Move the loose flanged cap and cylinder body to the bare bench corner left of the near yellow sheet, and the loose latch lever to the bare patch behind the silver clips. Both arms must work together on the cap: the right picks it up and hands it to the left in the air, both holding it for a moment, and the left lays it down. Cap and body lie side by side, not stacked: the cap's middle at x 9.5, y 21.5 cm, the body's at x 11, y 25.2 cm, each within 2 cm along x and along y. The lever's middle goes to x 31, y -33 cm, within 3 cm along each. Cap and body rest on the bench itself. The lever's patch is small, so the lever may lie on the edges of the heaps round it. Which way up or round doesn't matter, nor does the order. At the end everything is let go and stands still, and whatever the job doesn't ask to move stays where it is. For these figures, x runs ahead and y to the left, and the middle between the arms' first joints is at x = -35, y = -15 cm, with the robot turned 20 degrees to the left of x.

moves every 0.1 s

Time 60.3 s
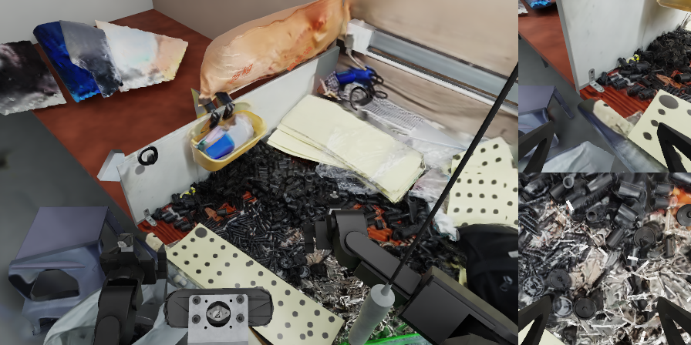C545 R551694380500595531600499503099e605652313 L434693377497534594600499503099e428692256

R509499503502498500492 L507501507499505501494
R519498506503496501492 L512504513498510503493
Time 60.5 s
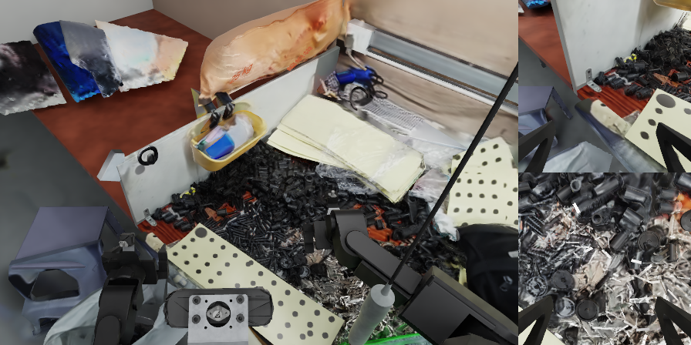C545 R550694381497594533600501507093e606651312 L437693378501535594600500499095e427692257

R537499508506491502478 L519504522498519505486
R553500510510487502483e538473467 L518506526496525507490
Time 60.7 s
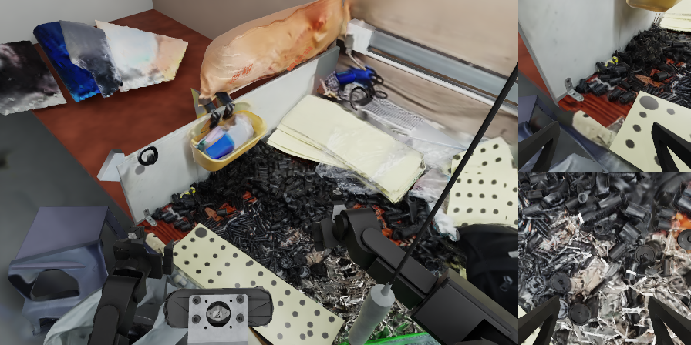C545 R554692383488591539598504519077e611648308 L442692382515535592598502483086e422690263

R563502510511487501474e539467464 L514509525495527510486
R565500511512485500484 L514509525495527510491
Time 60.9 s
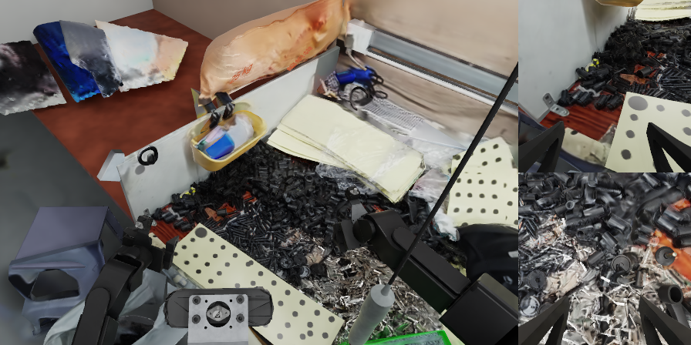C545 R561692386483588544595504530065e617643303 L445692386528538588595506468079e415688269

R562502512512485502475 L514512523494527509487
R566505513512486502484 L513512523494527509492
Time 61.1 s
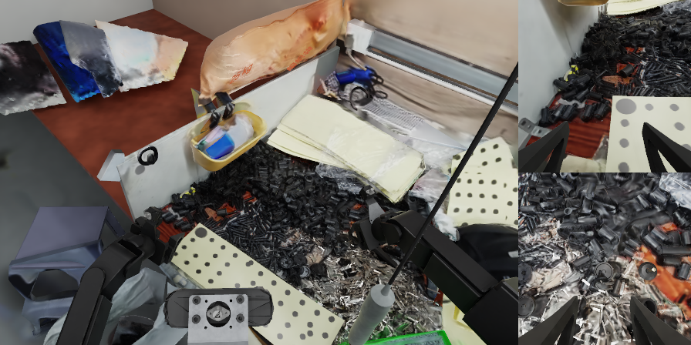C545 R571690389469580552587503549043e623637298 L452693392547543577582511444068e406682282

R560515518507492501491 L511512523494527510487
R552524524503498499500 L510512524494527509492
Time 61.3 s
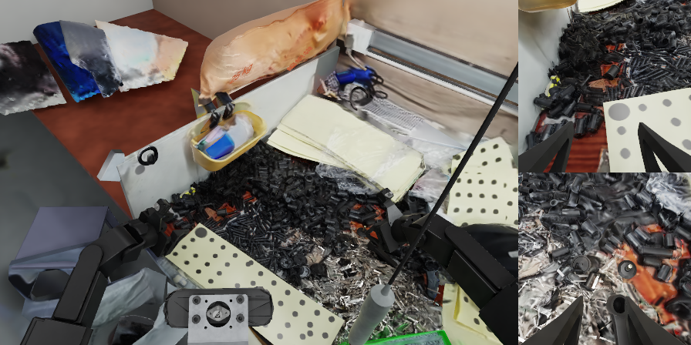C545 R582694392465577553584501554038e624634297 L456693396559548564567515427060e401676294

R528520525 L511512526494527509487
R505516521 L511514528493526509492
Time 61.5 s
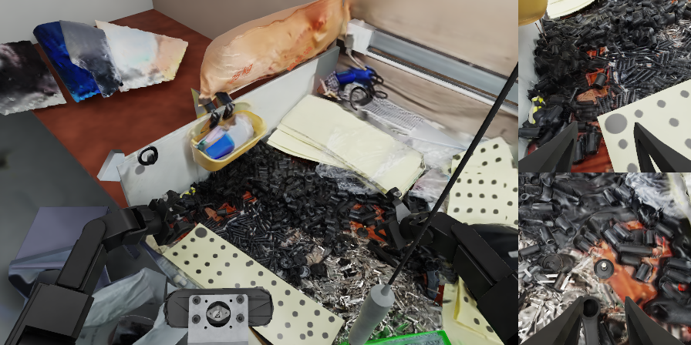C545 R587697396466577554585500553038e622635300 L461693400570552549549516414051e400668307

R495510509 L516518531494521508495
R497503505 L521522533494516507500
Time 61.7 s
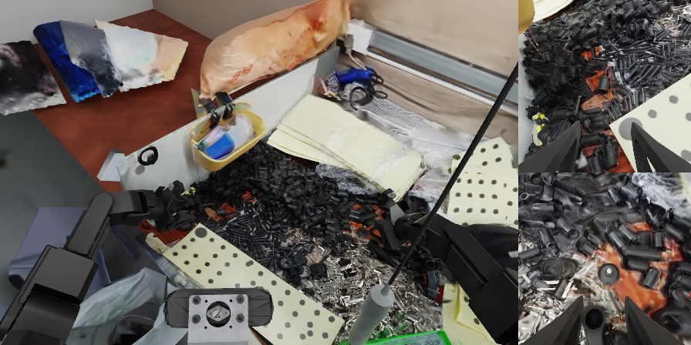C545 R585699397465577553584501554038e621637301 L461694406572556541538518409049e400660317

R503498504 L527526518493509503500
R504497504 L524525509494502502500
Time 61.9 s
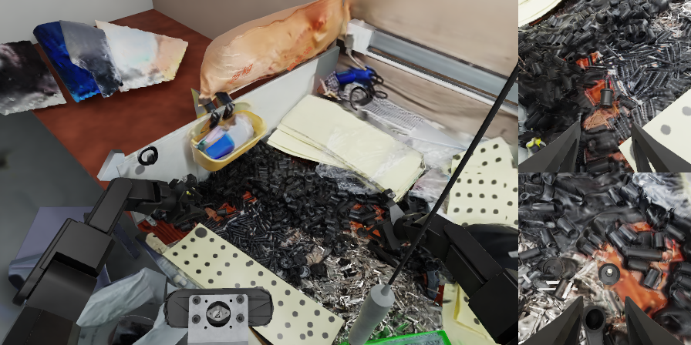C545 R585700397465577553584501554038e621637301 L467696412573559533529517406049e406652329

R504497504 L507520500497499501500
R503497504 L497517496496499502500
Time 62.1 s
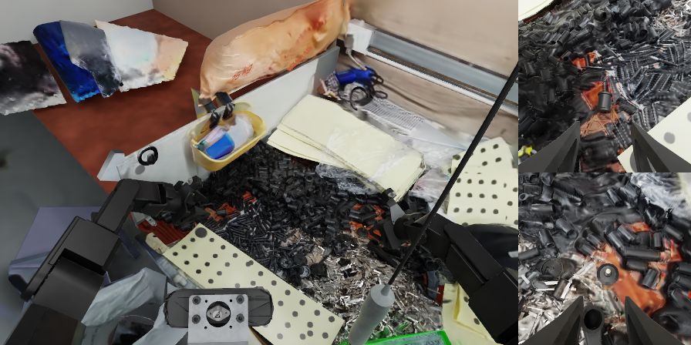C545 R585699397465577554584501554038e621637301 L470699413573560533529516406049e409652331

R502498503 L497507498
R501499502 L497506498
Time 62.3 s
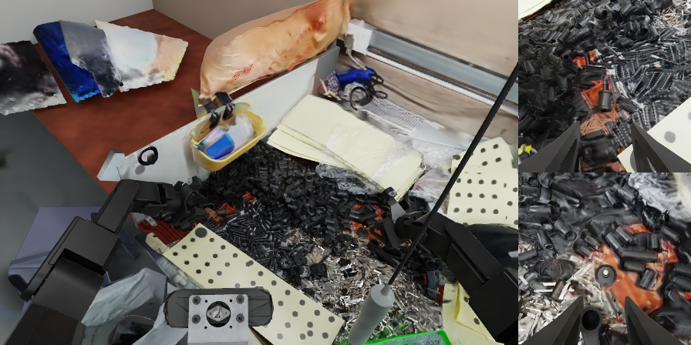C545 R586699398466577554585500553038e621637301 L470699413573560533530516406049e409652331

L498506497
L498506497
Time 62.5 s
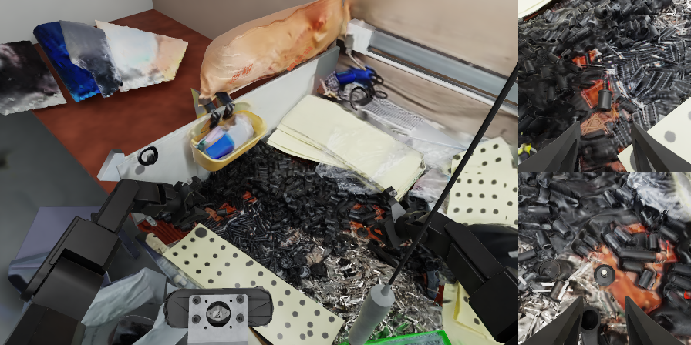C545 R586699398466577554585500553038e621637302 L470700413573560533530515406049e409652331

L498504498
L499504498
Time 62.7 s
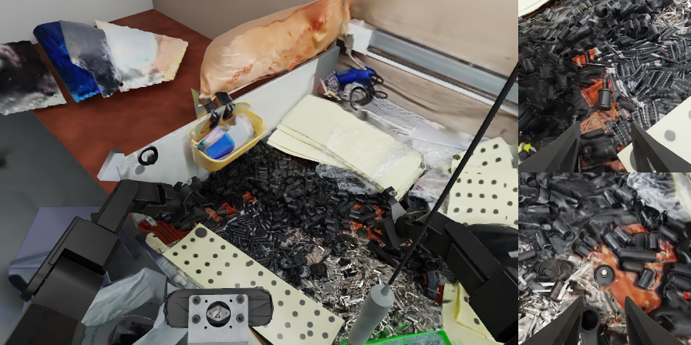C545 R586699398466577554585500553038e621637302 L469700413573560533530515406049e409652331

L499503498
L500502499
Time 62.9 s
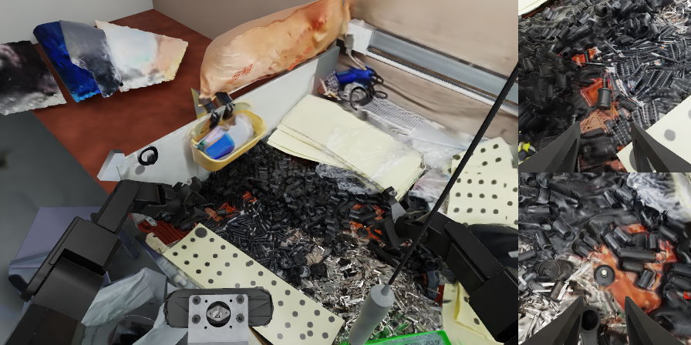C545 R586699398466577554585500553038e621637302 L469700413573561533530515406049e409652331

L500502499
hold
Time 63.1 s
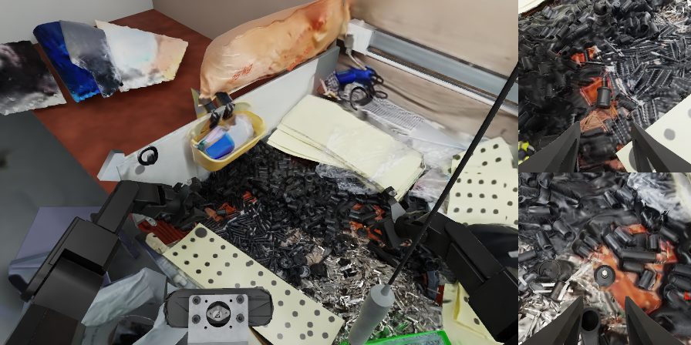C545 R586699398466577554585500553038e621637302 L469701412573561532530515406049e409652330

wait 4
R496508506 L510508504494497497500
R493517513 L519516508487494495500
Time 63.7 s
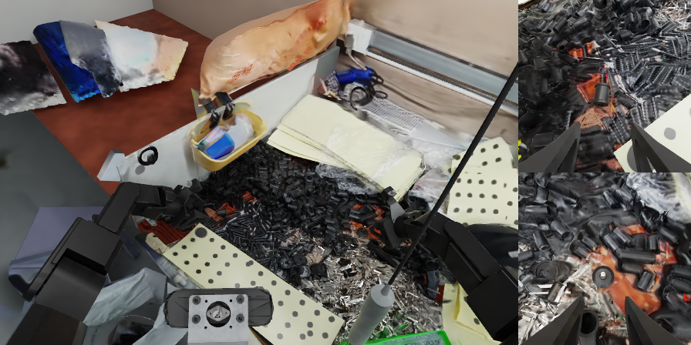C545 R585700400466577555585499553038e620638303 L470705412572562530532508406049e412652332

R489523517 L528520511488495496500
R490524517 L529511517495497497500
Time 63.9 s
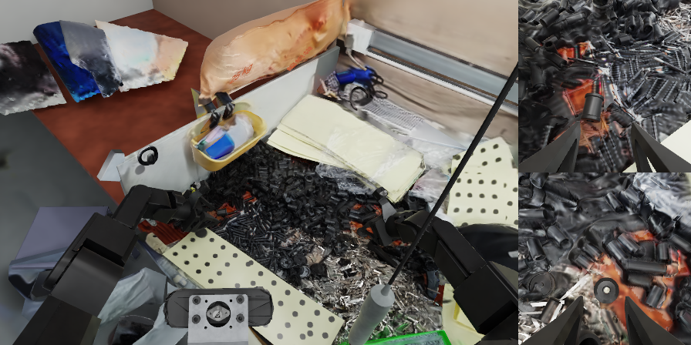C545 R582705403465576554584500554038e616641307 L477708414575559528535500406049e419649337

R497517511499501500491 L515508514499499502491
R501511507499502500491 L504510506498499503491
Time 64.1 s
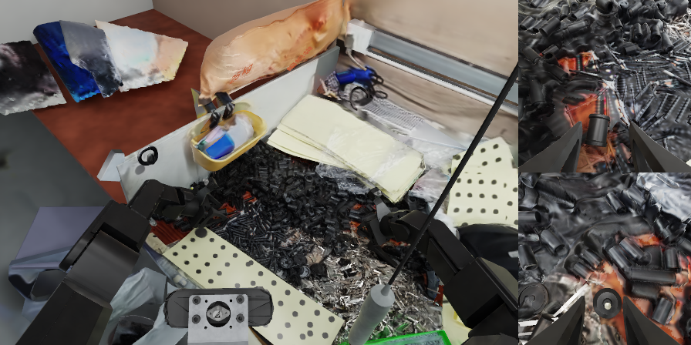C545 R581708406465577554584501554032e614642310 L481709417575559528535500406042e425644341

R503507503499501500487 L500507503500499502487
R501505503500500500492 L499507502499499502492
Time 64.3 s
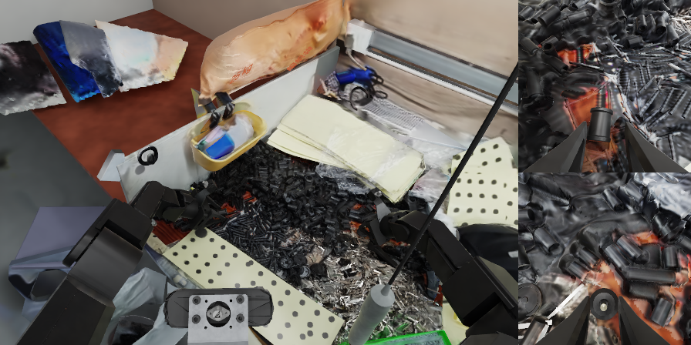C545 R581709406465577554585501553023e613643311 L480712416575560529536499407034e427643342

R500503502 L504500503
L503498503
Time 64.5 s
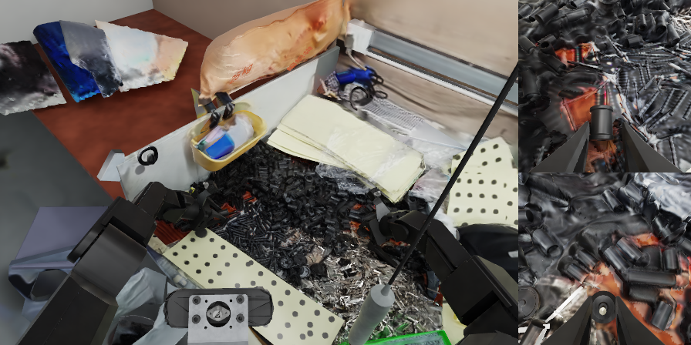C545 R581709407465576554585501553021e613643311 L480712416575560528536499407031e429642343

R501501499499501500478 L501497503501500502468e500499501
R500501499499500500478 L500497503501500501468
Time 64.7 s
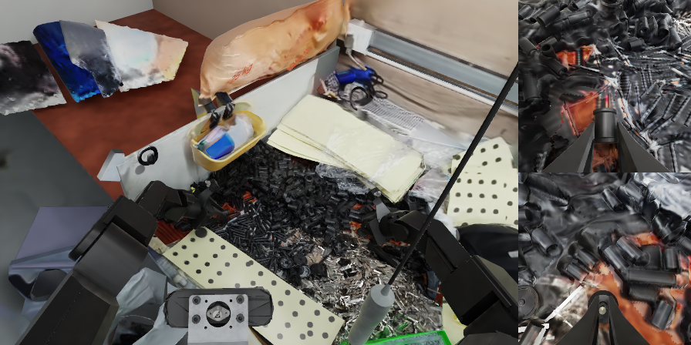C545 R581709407465577554585501553006e613643311 L482712417574560529537498407021e429641344

R499500499500500500492 L500495502503503502480
L498496503502501502480e498500500
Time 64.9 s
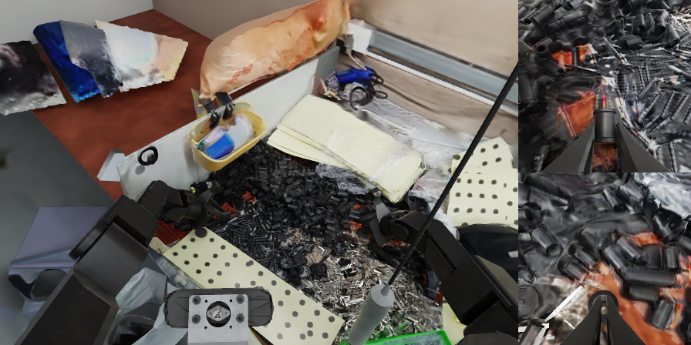C545 R581709407465577554585501553004e613643311 L482712416574562528535500406021e430641344

L499497503501500500480
L498496503
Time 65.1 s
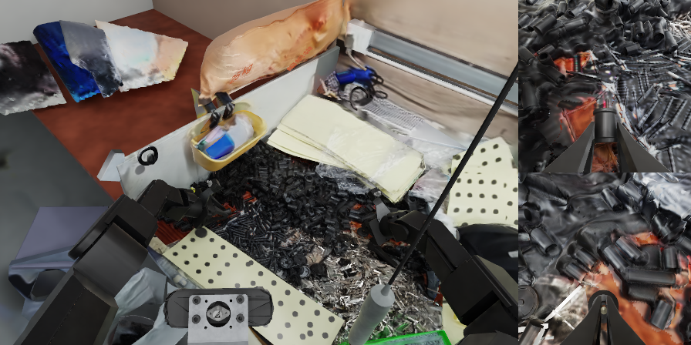C545 R581709407466577554585500553004e613643311 L482711417575560528535500406021e429641344

R499492499 L495495497e482518487
R498483498 L496483496
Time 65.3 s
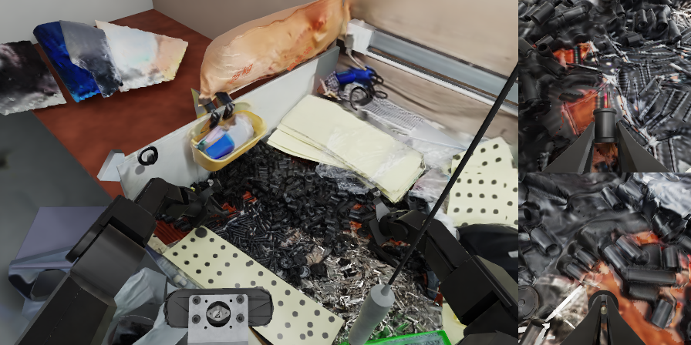C545 R580709406466578553585501553004e613643311 L480710417571565527535500406021e426643342

R495473498 L497471496503499494490
R499467498 L497472492502500496490
